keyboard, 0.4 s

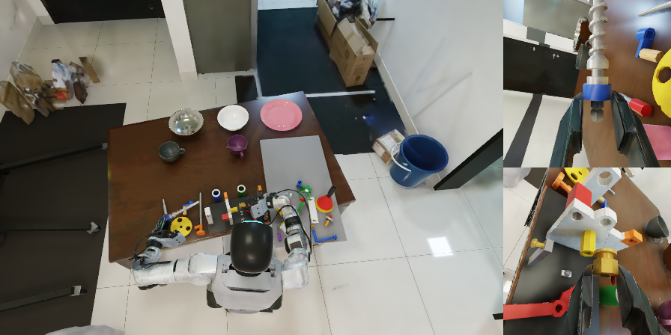R -24 1128 491, -91 41 8, -21 -61 77, 23. L -341 1133 431, 17 17 97, 27 94 -21, 26. Camera 1235, 0 86 51, 100 0 0

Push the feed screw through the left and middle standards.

R> x12 L> a1 r6 s11 i5 e9 j8 x12
